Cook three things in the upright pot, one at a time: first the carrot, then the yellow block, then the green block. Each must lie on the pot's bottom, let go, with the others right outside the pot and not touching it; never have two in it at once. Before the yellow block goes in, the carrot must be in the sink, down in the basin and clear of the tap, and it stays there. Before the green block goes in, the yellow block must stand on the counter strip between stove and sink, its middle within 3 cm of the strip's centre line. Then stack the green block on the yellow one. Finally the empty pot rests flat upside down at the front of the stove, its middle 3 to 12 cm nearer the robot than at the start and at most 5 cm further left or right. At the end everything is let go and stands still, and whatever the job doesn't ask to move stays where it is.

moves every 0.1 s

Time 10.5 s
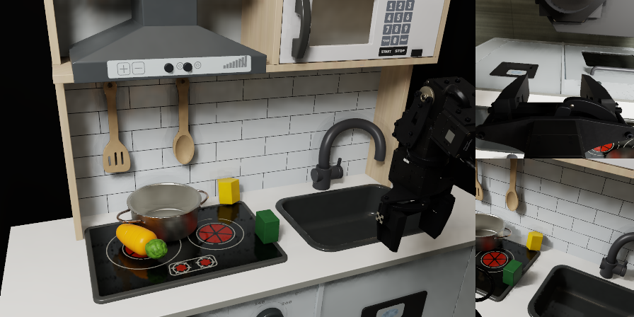C524 R551573354501600509409505458056

R486503505502497502492
R472506511504494504492
R464507512505491505495
R463509512504490504500
R463510512504490504500
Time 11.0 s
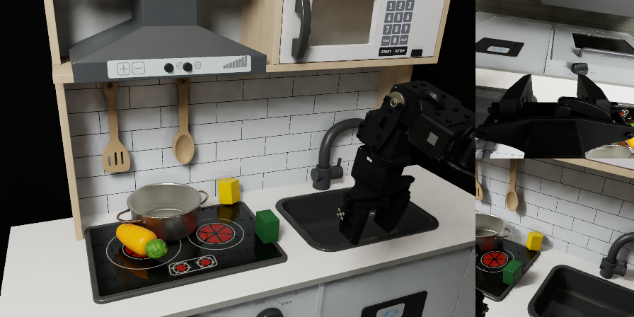C524 R539575359493598518413502451049

R463510512503491504500
R463511512503491504500
R463511511503491504500
R463510510503491504500
R462510511504491504500
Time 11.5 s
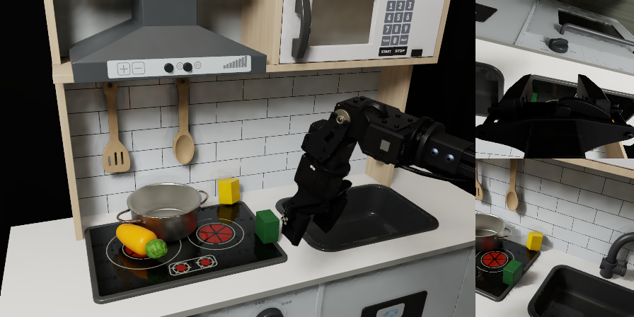C524 R522579365482596523420500440049

R463510511504492504500
R463511510504492504500
R462510511504492504500
R462510511504492504500
R462510511504492504500
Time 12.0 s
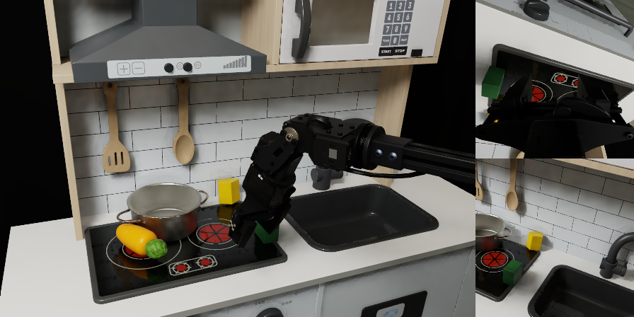C524 R506584371472592527428498431049

R462510511504491504500
R462510510504491504500
R464511509504492504500
R467510508503493504500
R472508507503494503500
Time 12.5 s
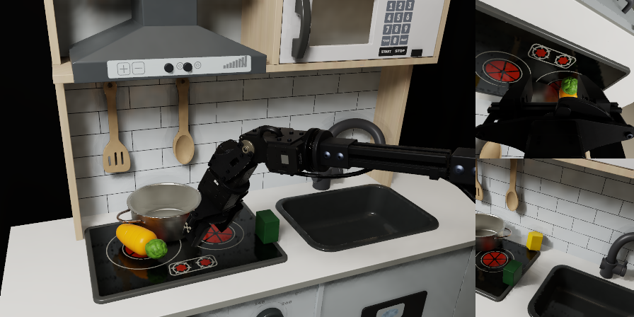C524 R491588376462588530436498424049

R477506506503495502500
R481505504502495502500
R484505502501496501500
R486504502501497501500
R486504501501497502500
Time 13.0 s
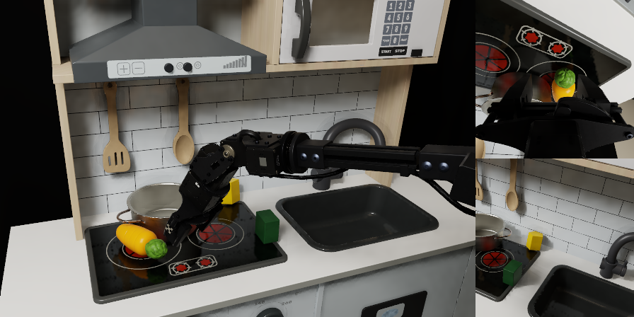C524 R484589379458586530439498420049

R487503501502497502500
R488503501502497501500
R488502501501497501500
R489502501501497501500
R491502500
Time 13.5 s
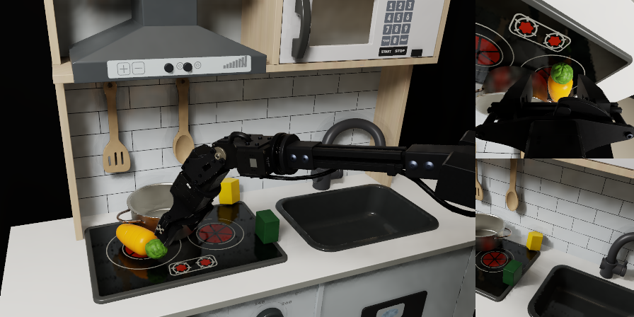C524 R481590380456585530441499419049

R494502499
R494501498
R495501498
R495501498
R495501499
R496500499
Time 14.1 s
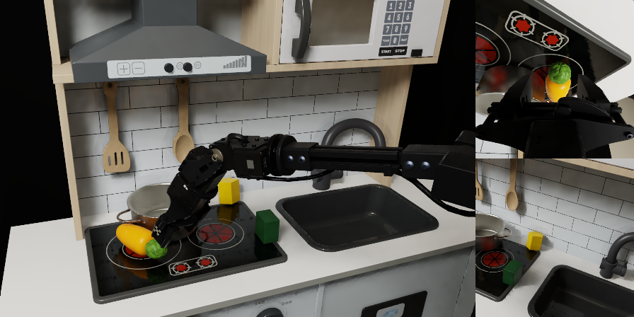C524 R480590380456585530442499418049

R498500499
hold
hold
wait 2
R496509503
R493516505
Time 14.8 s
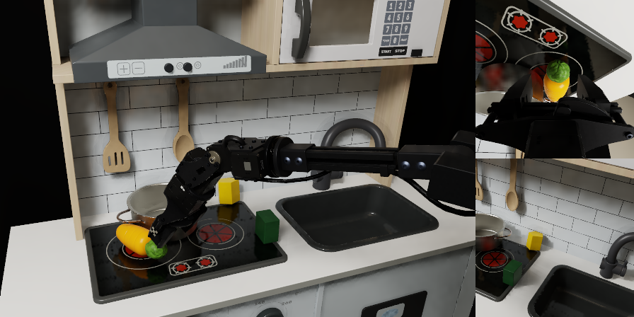C524 R478592380455584530443499418049

R493518504
R495515503
R497510502
R498508501
R498507501
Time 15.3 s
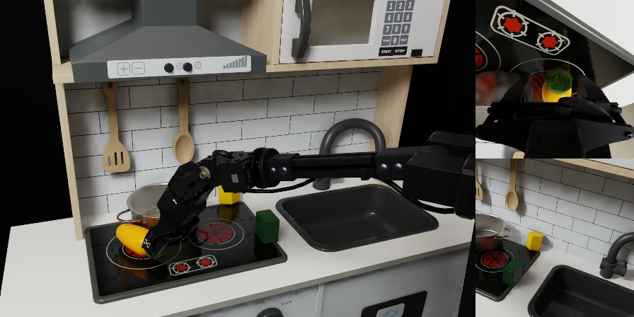C524 R476597382455584530443499418049

R497508502
R497509502
R498509502
R498508502
R498505502
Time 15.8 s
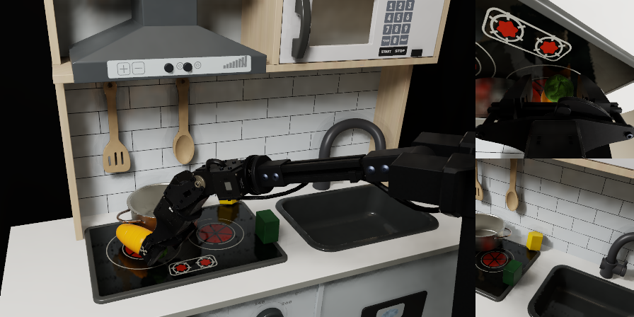C524 R475601383455584530443499418049

R499503501
hold
hold
hold
R500500500500500500460
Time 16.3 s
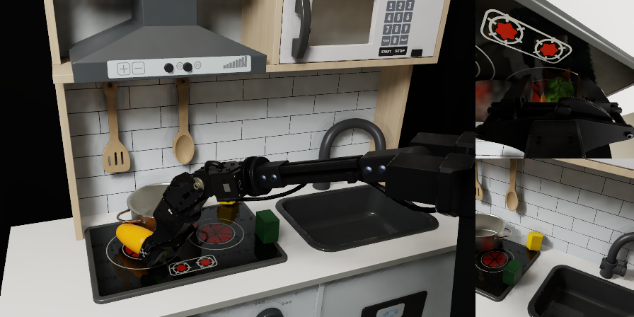C524 R474601383456585530443499418042

R500500500500500500460
R500500500500500500466
R500499500500500500473
R500500500500500500473
R500500500500500500473
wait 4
R508499495
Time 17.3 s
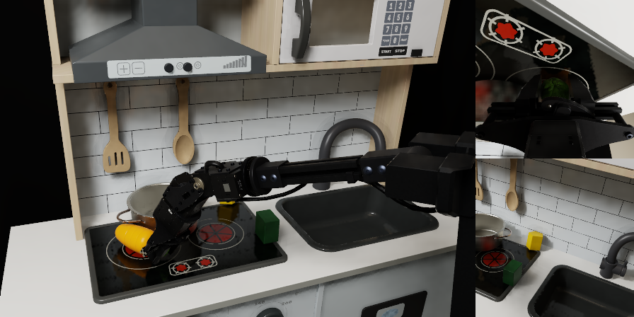C524 R474601383455584530443499418028

R514499491
R515496491
R513498492
R510499493500501500490
R510499494
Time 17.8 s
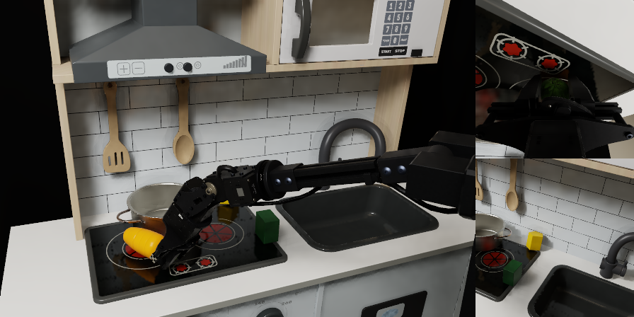C524 R479601380455584530443499418028

R510499494
R509498494
R509498495
R508498495
R507498496
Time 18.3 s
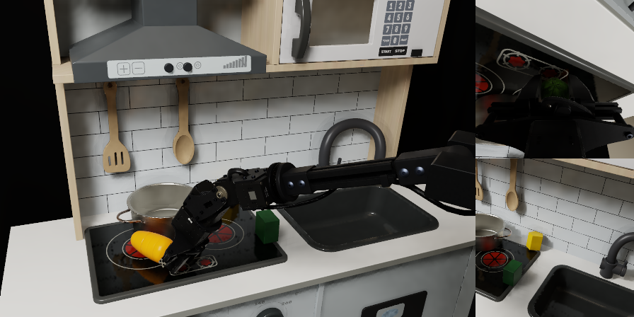C524 R482601378456585530443499418028

R505498497
R503498498
R503499499501500500528
R502498499501500500528
R502499499501500500523
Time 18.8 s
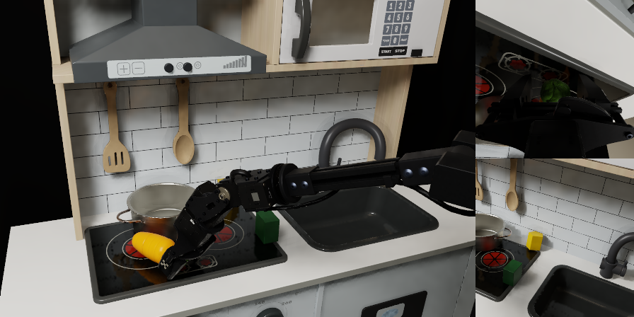C524 R482601377456585530443499418051

R502498499501500500505
R502499499
hold
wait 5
R494500505
R489501509499500499500
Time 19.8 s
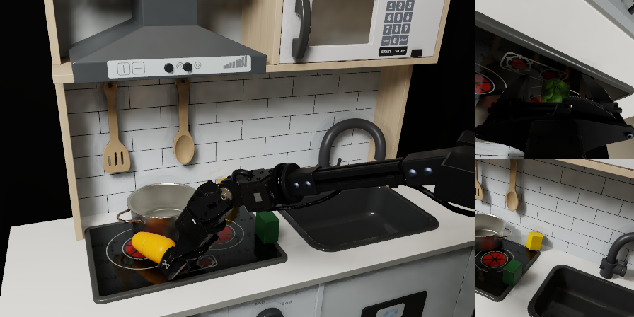C524 R482600378455584531443500418054

R491503507
R492503508
R493506508
R492505509
R495505507
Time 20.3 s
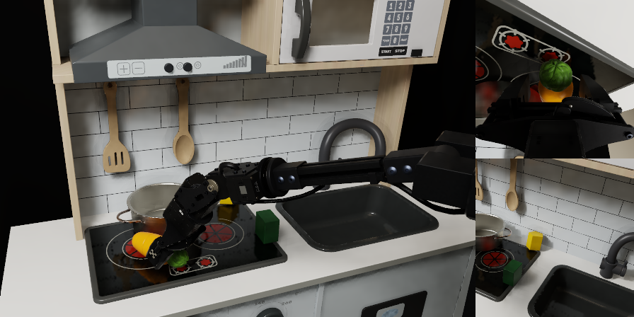C524 R478599381454583532443500418054

R496505506498501498500
R495504505
R494504506
R494504506
R497504504
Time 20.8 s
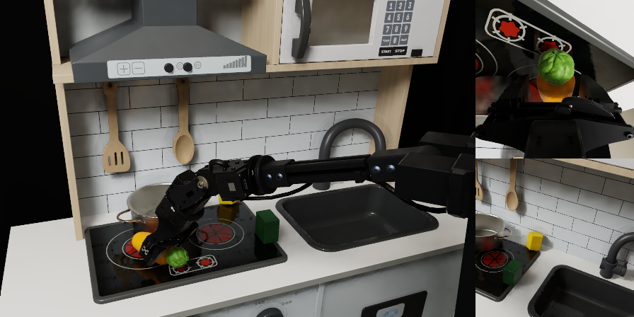C524 R475599383454583531443500418054

R499504503
R500504502
R500504501
R501504501
R501503502
R500502501
R500502501499501500460
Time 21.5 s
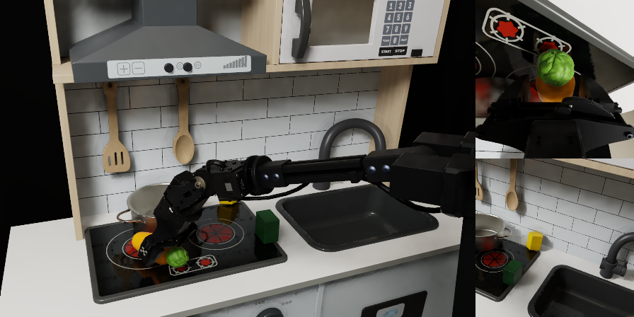C524 R475600383455584530443499418048

R500501501499500500460
R500501500500500500460
R501500501500500500465
R501500501500500500465
R500500500500500500466
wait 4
R502484498
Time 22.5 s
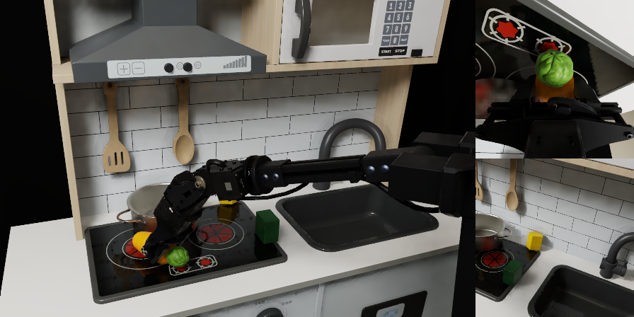C524 R475600383456585529443498418035

R503468496
R506453492
R509443489
R505457507504499504490
R500479527505499504490
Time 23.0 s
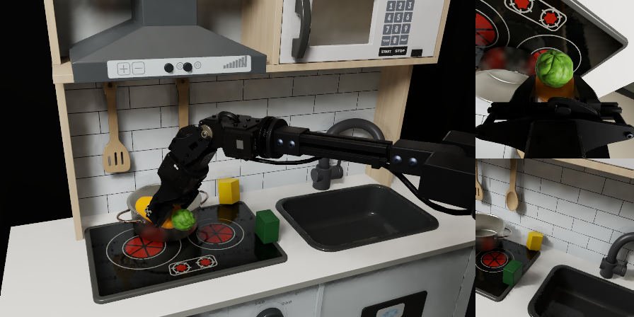C524 R477583383455584530444499417035

R500496532503500502490
R498500534
R495503531500501501490
R494502527
R496502520501501500490
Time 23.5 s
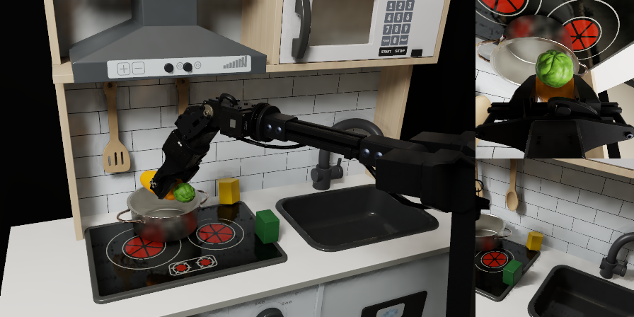C524 R476582397453582533443500418035

R496501517
R497500509
R499501508499500500490
R499502508498499499490
R498502509
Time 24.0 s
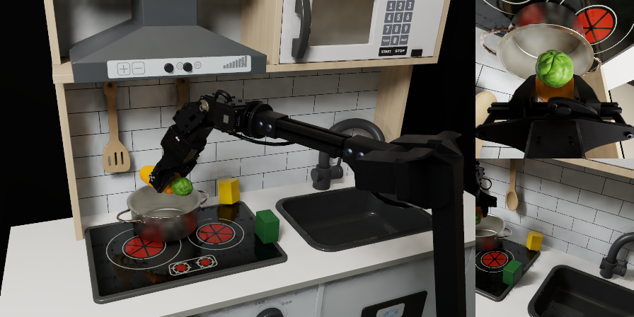C524 R474582402453582532443500418035

R498502508498500499490
R499501507
R499501507498500499490
R499501506
R499501504
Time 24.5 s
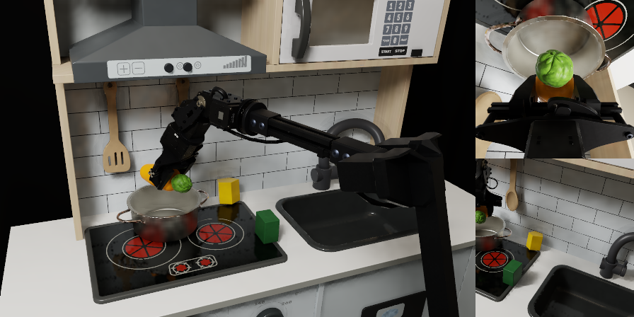C524 R474583406455584530443498418035

hold
hold
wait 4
R499506499496500493490
R499513498492500486490
R498520498490499484490
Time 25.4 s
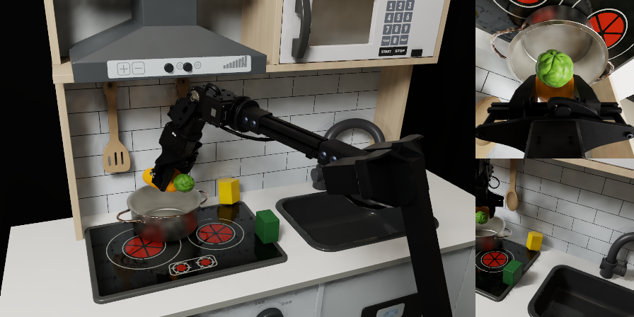C524 R475585406465591523444499417035

R497524498489500483490
R496523498491500486490
R495520497494499491490
R497517497496500493490
R498512498498500494490
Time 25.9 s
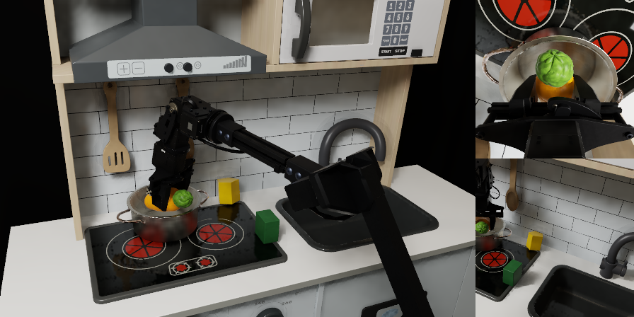C524 R475593406482598511444499417035

R497508498499500496490
R497507497
R498508498
R498509498
R498507498
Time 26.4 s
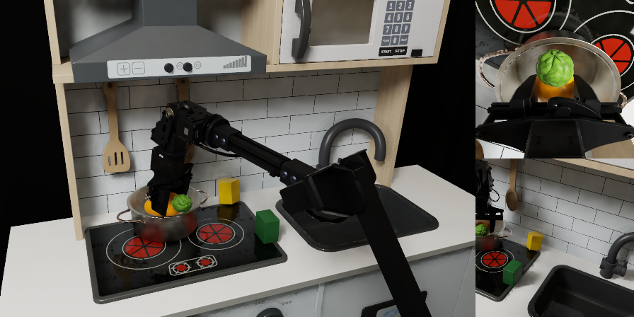C524 R475596406484598509444499417035

R498506498
R498503498
R498501499
R498500499
R497500498
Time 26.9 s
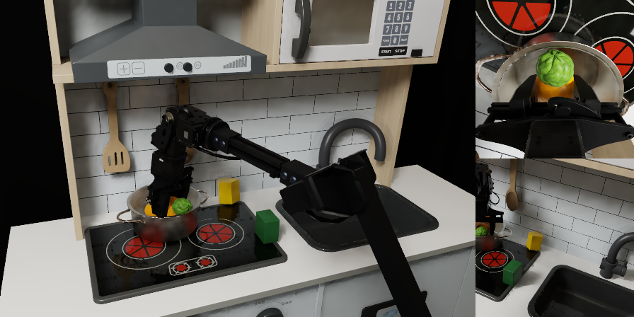C524 R475597406485598509444499417035

R497500498
R498500498
hold
hold
hold
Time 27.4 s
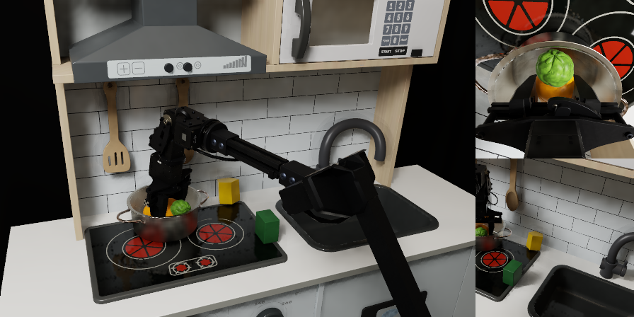C524 R474598405485598510444499417035

hold
R500500500500500500518
R500500500500500500518
R500500500500500500515
R500500500
hold
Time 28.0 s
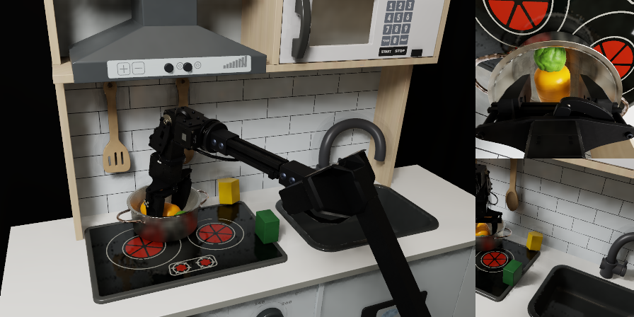C524 R474598405485598510444500417051

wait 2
R500486500503500503500
R500473500507500505500
R499474499510500506500
R498472497512500508500
R499483496507500505500
R500492498502499502500
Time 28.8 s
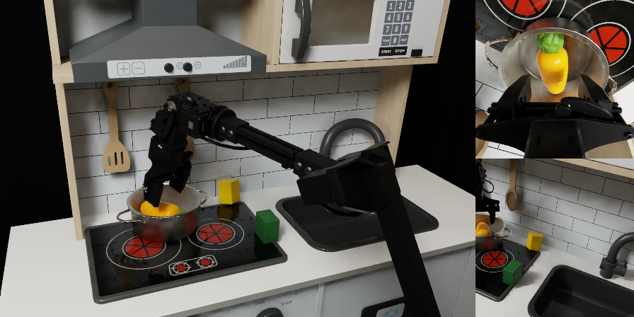C524 R474589405477595522443506418051

R500497499
hold
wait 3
R500502502500494498496
R501505504499487496500
R502513505493490493500
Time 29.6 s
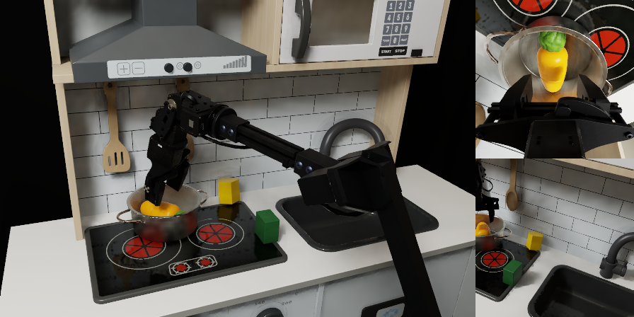C524 R473588405477595521453508412048

R503518504488496492500
R503523505489499492500
R503523505492500494500
R502518504495500496500
R502513502496500497500
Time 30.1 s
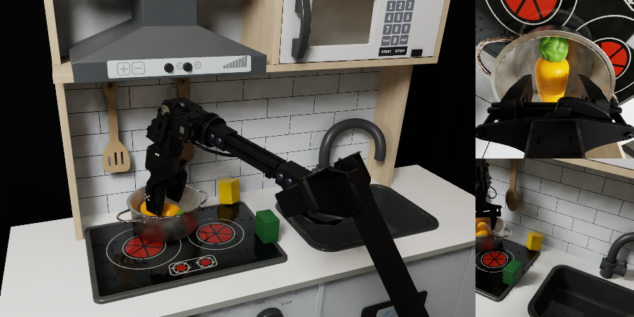C524 R473595405485598509455501411048

R502512502496500498500
R502512502496500498500
R502510502497500498500
R502509502498500498500
R503509502
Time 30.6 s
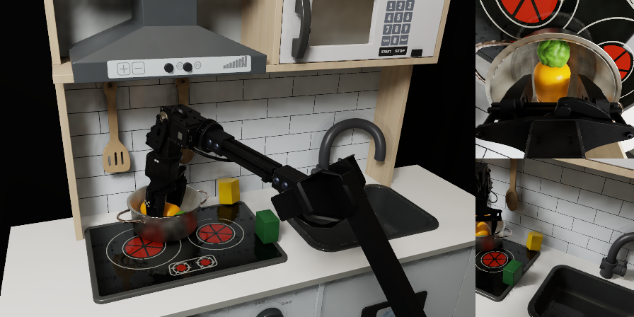C524 R473597406486599506455499411048

R502507502
R502504502
R502504502
R502505502
R502505501
R503505502
R502504501
R501502501
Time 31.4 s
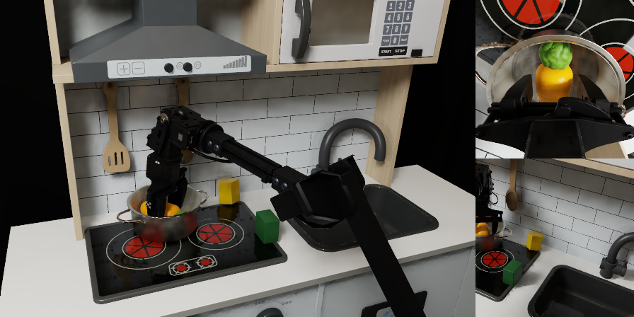C524 R474598406487599506455499411048

R500501501499500500460
R500501500499500500460
R500500499500500500464
R501500500500500500466
R500499500500500500466
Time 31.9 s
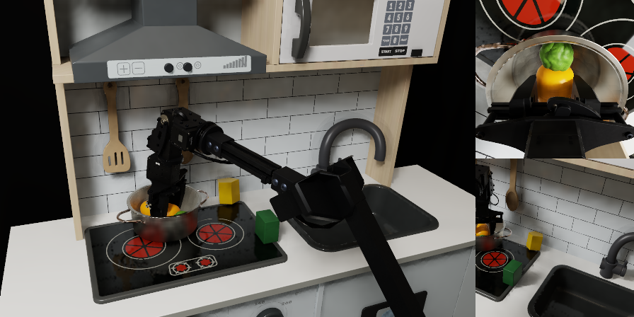C524 R474599406487599505455499411035

R499499500500500500466
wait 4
R502487499501500501490
R503474498503500502490
R501470500509501507490
R499473502514502511490
R499471501517502513490
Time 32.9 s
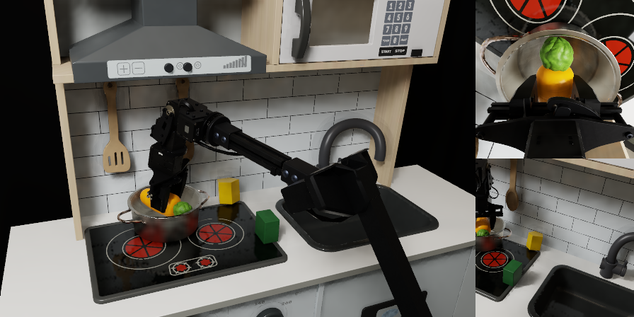C524 R474593407480597515455504411035

R499472500517501513490
R498473499517501513490
R499473499517502513490
R501474499516502513490
R501473498517501513490
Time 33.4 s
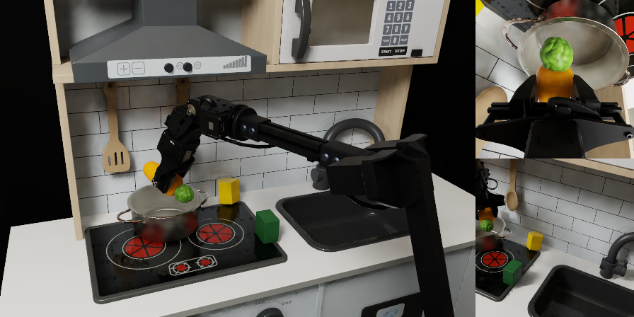C524 R475584409463583541449518416035

R515477499512504510490
R528480501507506509490
R521485502505504506490
R525490505499505502490
R531497505494505499490
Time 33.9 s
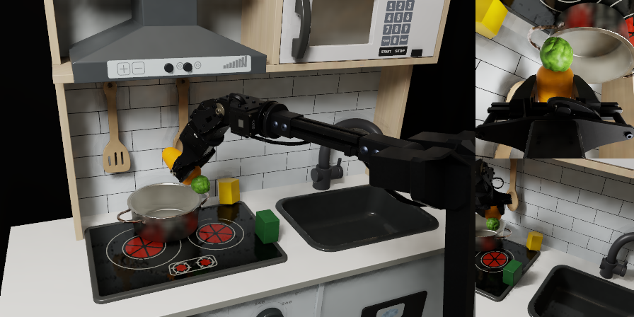C524 R484580410459578548441518421035

R538501505492506497490
R527498505495505498490
R526497504495505499490
R531500503493505498490
R537500505493506498490
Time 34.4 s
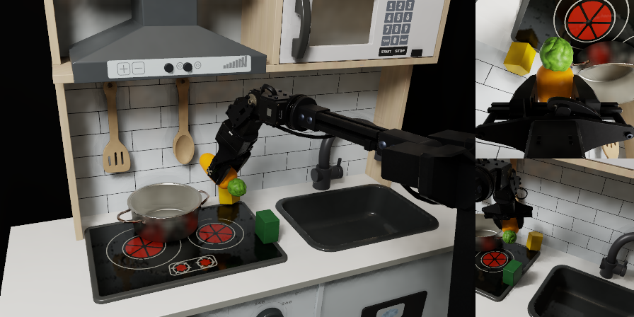C524 R499583412468586539435510424035

R527498505496505499490
R526499504495505498490
R532501503494505498490
R537501505494506498490
R528498505496505498490
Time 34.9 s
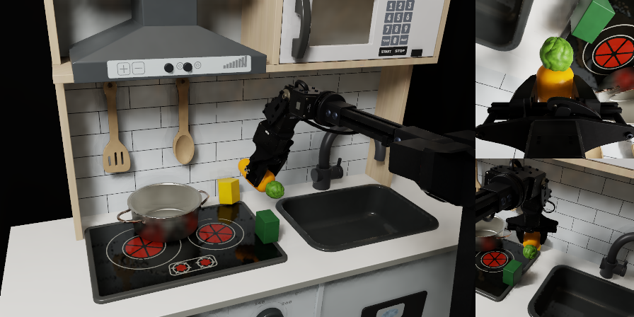C524 R514585414475592531429505430035

R527499504496505498490
R531501504495505498490
R538503505494507497490
R527501505496505498490
R525501504496505498490
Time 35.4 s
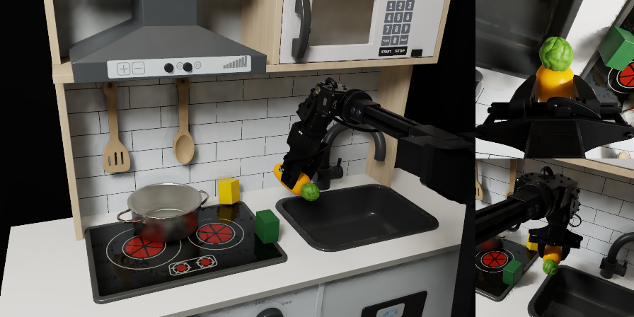C524 R528586415482596523424501435035

R531503505496505498490
R538503507495507497490
R527503505496506498490
R526504505497505498490
R531506505496505497490
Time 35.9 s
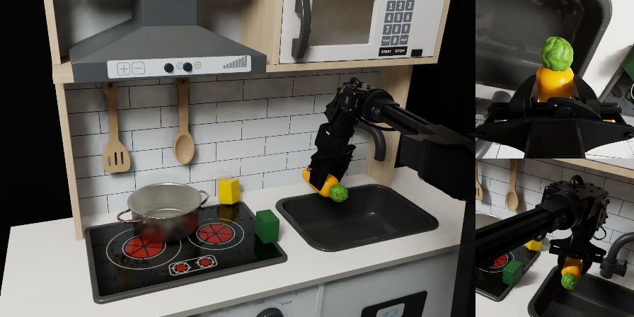C524 R542588417486598517419498442035

R537508507495507496490
R527505505496505497490
R517515503498504498490
R514526503498503498490
R513528503499503498490
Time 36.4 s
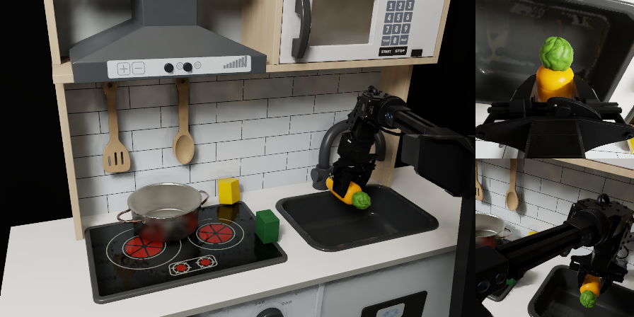C524 R552594419491599512414498449035

R509532501499503499490
R504531501500503499490
R502528500
R501520500
R500516501
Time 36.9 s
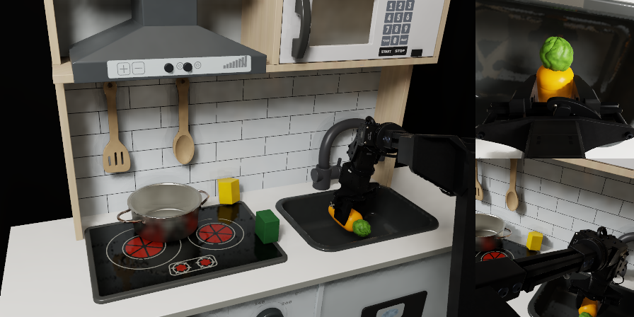C524 R554607419492599511413498451035

R501514501501501499490
R501513500
R500512500
R500510501501501500490
R500507501
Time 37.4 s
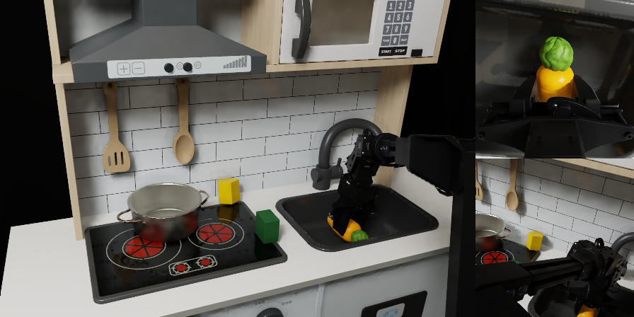C524 R554613420492599512412499452035

R501507500
R500507501
R500508501
R500506501
R500503500
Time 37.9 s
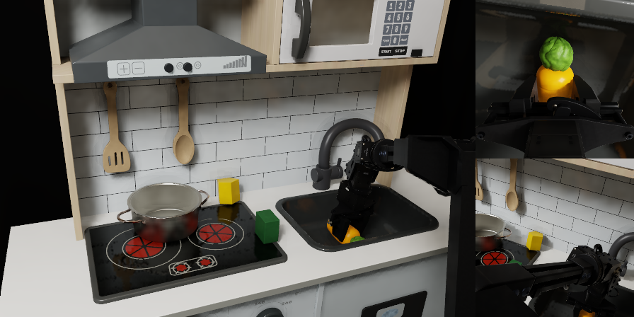C524 R554616420492599511412499452035

hold
hold
R500500501501500499518
R500500501501500499518
R500500500501500500516
hold
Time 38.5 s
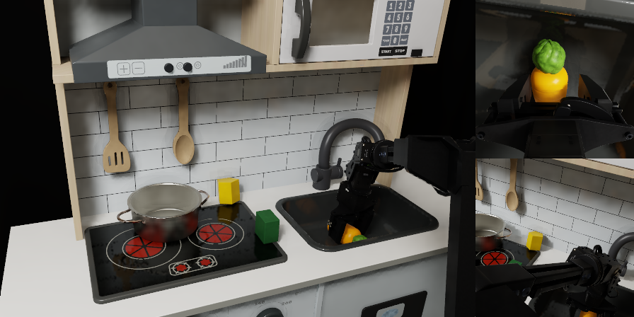C524 R554616420492599512412499452052

hold
hold
hold
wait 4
R500484501500501500500
R499469501501502500500
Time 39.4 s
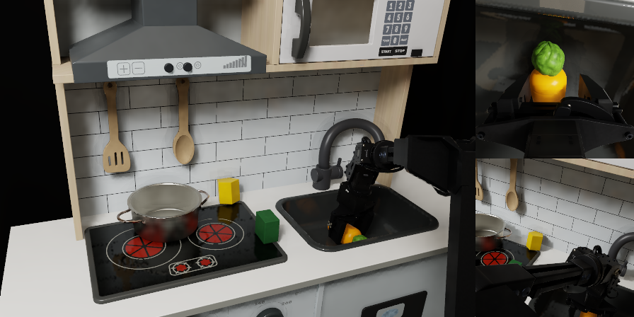C524 R554616419492599510412498453052

R486463502502504500500
R472460505505506499500
R464470505505504499500
R458480503504502500500
R460486503503503500500
